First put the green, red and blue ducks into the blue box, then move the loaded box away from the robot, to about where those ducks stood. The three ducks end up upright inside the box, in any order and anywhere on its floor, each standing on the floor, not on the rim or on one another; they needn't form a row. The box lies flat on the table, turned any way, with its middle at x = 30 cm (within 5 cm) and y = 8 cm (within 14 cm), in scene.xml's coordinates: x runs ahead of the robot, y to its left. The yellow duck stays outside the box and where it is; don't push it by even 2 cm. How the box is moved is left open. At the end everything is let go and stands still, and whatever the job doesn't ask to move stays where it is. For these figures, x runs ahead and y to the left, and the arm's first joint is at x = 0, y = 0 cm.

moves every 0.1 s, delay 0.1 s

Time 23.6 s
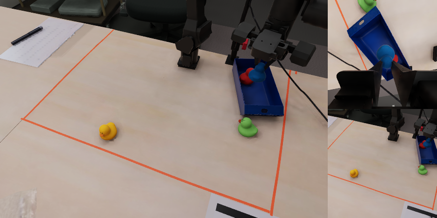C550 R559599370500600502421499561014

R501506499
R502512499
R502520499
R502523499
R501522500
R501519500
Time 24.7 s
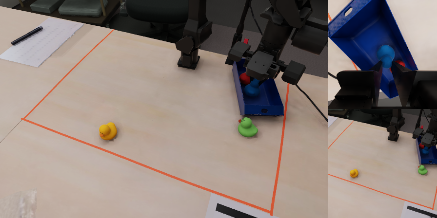C550 R559614370500600502421499561014

R500503500500500500523
R500501500500500500513
hold
hold
hold
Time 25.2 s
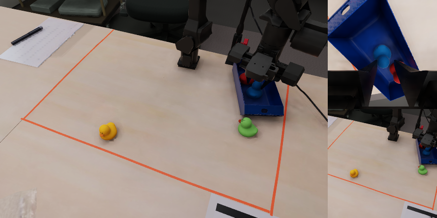C550 R559615370500600502421499561037

R500493500
R500485500
R500477499
R499473499499499500500
R494480486499487500507
R487489473499475500507
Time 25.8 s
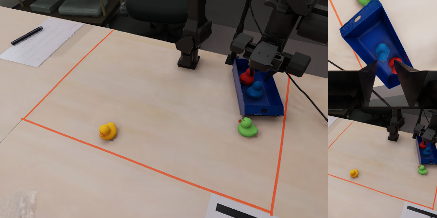C550 R559606369500600501419499559038

R480496457499460501500
R477498448499452501500
R476499445499449501500
R476499446499451501500
R482499459499462501500
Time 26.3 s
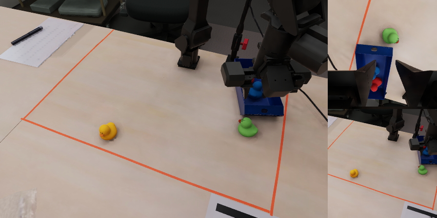C550 R548604343500600501402500481044

R487499471499473501500
R495499487500488500500
R498500496500496500500
hold
hold
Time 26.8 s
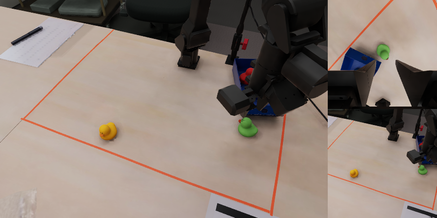C550 R545604336500600501409501459044

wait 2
R500506499500503500500
R500511498500505500500
R500517498501505500500
R500519498500504500500
R500518500
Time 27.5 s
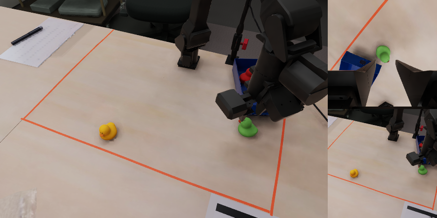C550 R545609335500600501407501464044

R500515500
R500510500
R500507499
R500505499500500500467
R499504500501500500467
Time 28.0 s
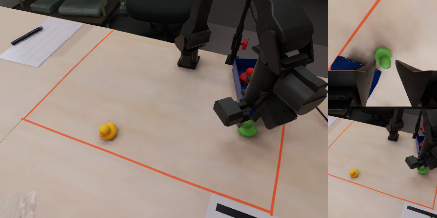C550 R545615335500600501406500465036

R500502501501500500481
hold
hold
hold
R499491500500500500506
R500483500
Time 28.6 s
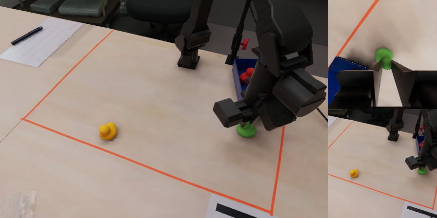C550 R545615335500600501406500465015

R500471500
R500464500
R501468503
R503475505
R513488517500498500500
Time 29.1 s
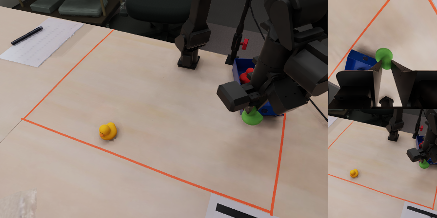C550 R545600336500600501406500465015

R521496528500497500500
R527502537500496500500
R529501539500497500500
R524500531500498499500
R518500523500498499500
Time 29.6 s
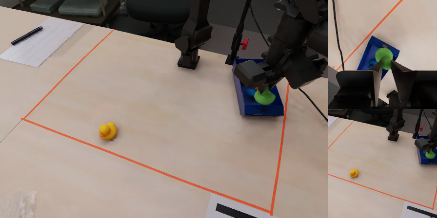C550 R556599351500600501408500460015

R508501512
R503500504
hold
hold
hold
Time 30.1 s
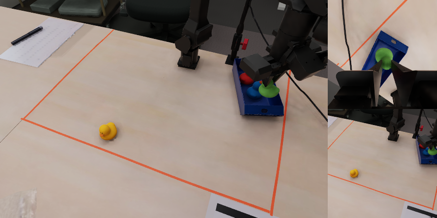C550 R560599355500600501409500459015

hold
R500507500
R499513500
R500520500
R501523499
R500523499
R500520500
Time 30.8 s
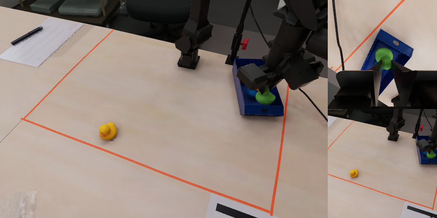C550 R559608355500600501409500459015

R500515500
R500512500
R500509500
R500507500
R500505500500501500522
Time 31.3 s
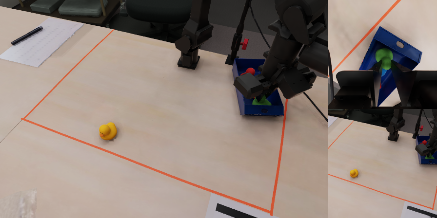C550 R559614355500600501409501459015

R500503499500501500522
R499502500500500501513
hold
hold
hold
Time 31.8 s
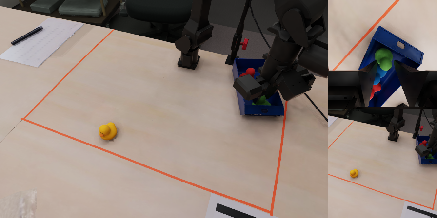C550 R559615355500600501409500459037

hold
R500493500
R500485500
R500476500
R499473501500501499500
R492480511500510499491
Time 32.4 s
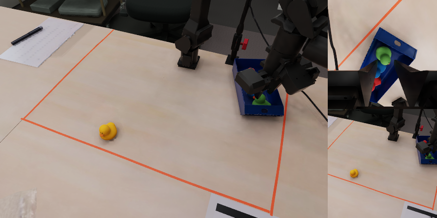C550 R559607355500600501409500459037

R485490520500518499491
R478498530501526500500
R476500534501529500500
R479501529500525500500
R484500521500519499500
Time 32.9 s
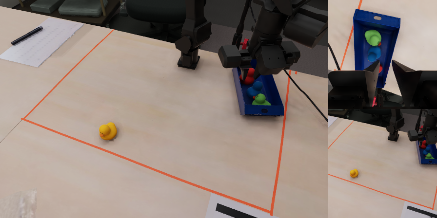C550 R549604369499600501400499500027

R493500509500509499500
R498500503500503500500
hold
hold
hold
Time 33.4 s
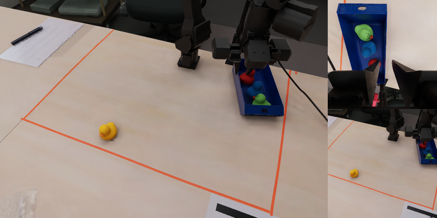C550 R547604371500600501400500507027

hold
R500506500
R500512499
R500517499
R499518499
R499516500
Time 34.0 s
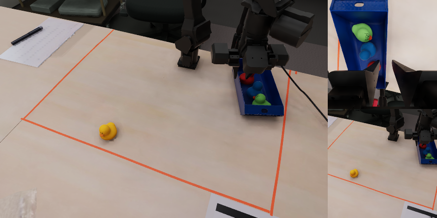C550 R547610371500600501400500507027

R500513500
R500508500
R500505500
R500503500500500500473
R500502500500500500473
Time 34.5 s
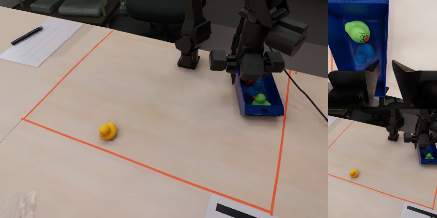C550 R547614371500600501400500507020

R500501500500500500487
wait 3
R499498500
R499495500
R493492494
R487490489
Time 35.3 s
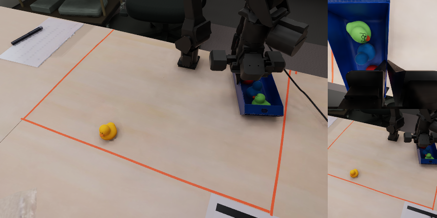C550 R546613371500600502400500508001

R478493482
R472496477
R464498472
R460499468
R456499465499500501500
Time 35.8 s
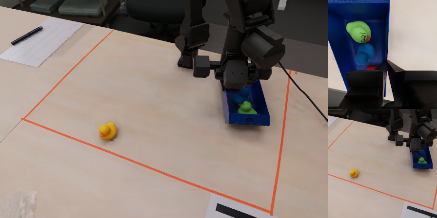C550 R533611360500600502400500508001

R455499464
R454498464
R454498464
R458498466
R461498469
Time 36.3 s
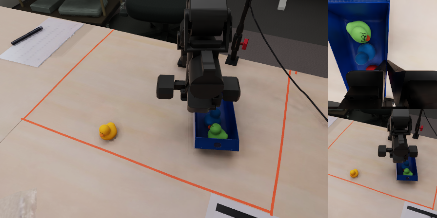C550 R510611343501600501400501508001

R468500474
R473502478
R484505485
R490506491
R497506496
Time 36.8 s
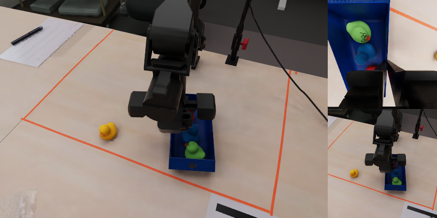C550 R497613333501600501400501508001

R499504498
R499502499
hold
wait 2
R500500499500500501528
R500499499500500501528
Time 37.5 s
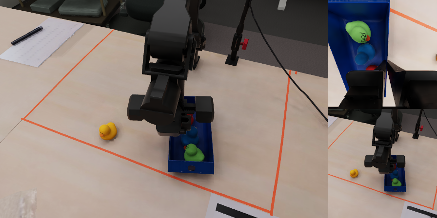C550 R497614332501600501400501507004

R500495500499500500521
R500491500
R500480500
R501471500
R501463501500500501532
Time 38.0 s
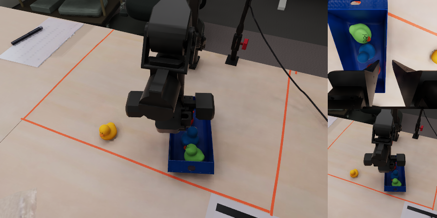C550 R496609332501600500400501508028

R501461502501500500532
R500465500500500500519
R500471500
R500481500
R500488501
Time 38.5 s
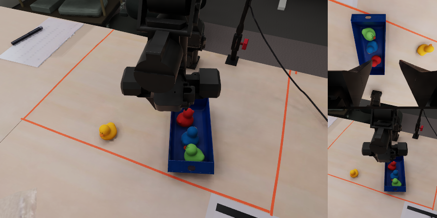C550 R497593332501600501400501507061

R500495500
R500498500
hold
hold
hold
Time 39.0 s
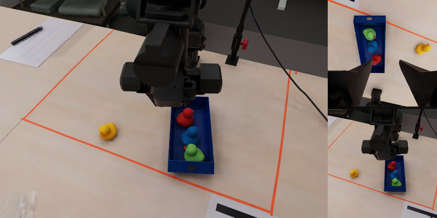C550 R497591332501600501400501507060

hold
hold
hold
hold
hold
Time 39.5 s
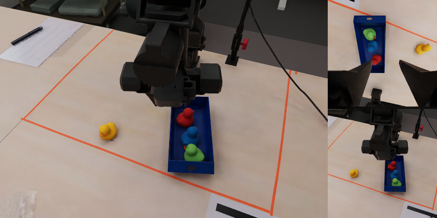C550 R497591332501600501400501507060

hold
hold
hold
hold
hold
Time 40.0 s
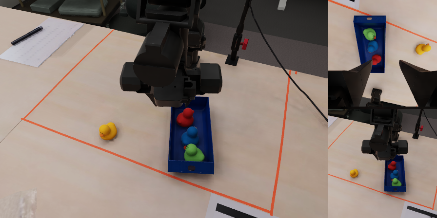C550 R497591332501600501400501507060

done
